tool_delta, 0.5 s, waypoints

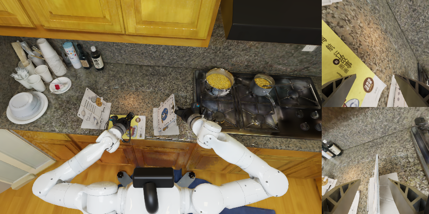R 123 898 562, -30 54 79, 90 44 4, 44. L -176 1072 591, 25 55 80, 60 -73 32, 64. Camera 1146, 1 85 53, 100 -1 0

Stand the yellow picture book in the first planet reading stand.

R500500500500500500501 L485455435476502468489
